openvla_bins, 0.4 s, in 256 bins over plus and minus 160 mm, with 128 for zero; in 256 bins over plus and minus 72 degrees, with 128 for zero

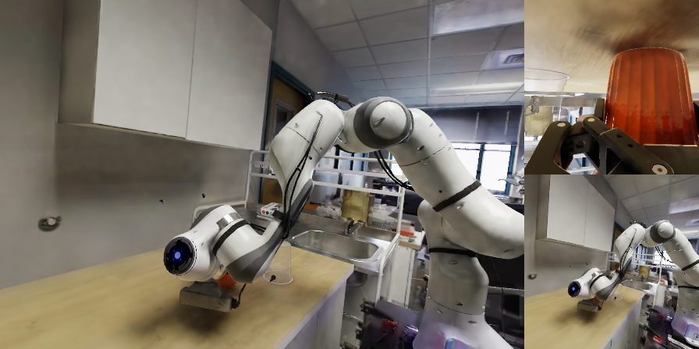R -108 292 793, 15 40 91, -97 -10 20, 80. Camera 389, 9 -99 -5

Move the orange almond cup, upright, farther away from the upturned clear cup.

127 127 124 128 128 128 255
